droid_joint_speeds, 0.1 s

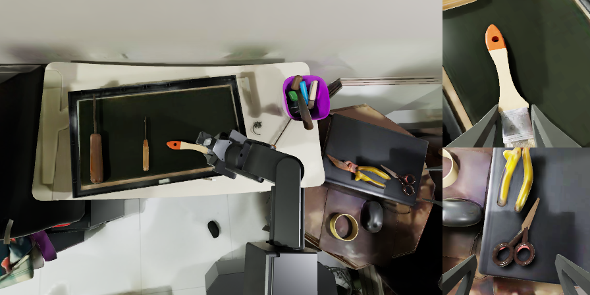R joints -61 45 61 -44 -14 72 3, 524 -374 139, 21 46 -86, 96 -26 10, 86. L joints 65 3 -17 25 36 72 -31, 670 262 185, 35 51 -79, 88 -46 10, 35. Camera 562 302 768, 18 -11 -98, -9 -99 10

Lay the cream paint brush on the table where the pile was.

[0.00, 0.00, 0.00, 0.00, 0.01, 0.00, 0.00, 0.14, -0.03, -0.03, -0.07, 0.08, -0.05, 0.01, -0.07, 0.73]
